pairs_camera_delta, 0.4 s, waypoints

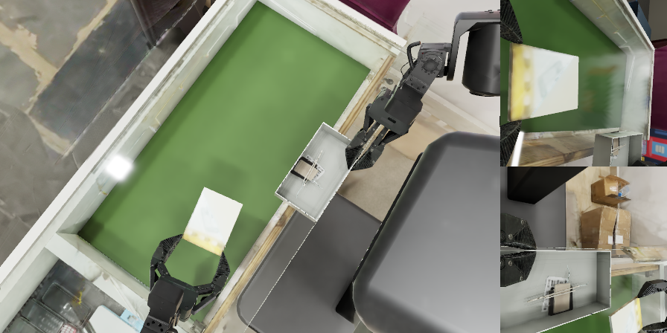R 212 -3 827, -39 72 57, -82 -55 13, 2. L -95 153 836, 32 -66 68, 92 38 -7, 89. Camera 850, 0 -20 -98

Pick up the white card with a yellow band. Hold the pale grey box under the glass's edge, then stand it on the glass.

R: position x=-26 y=-12 z=+21 rotation rx=+0.6 ry=-1.1 rz=+0.1 grip=-2 | L: position x=-1 y=+0 z=+0 rotation rx=-0.3 ry=+0.6 rz=+0.0 grip=-41
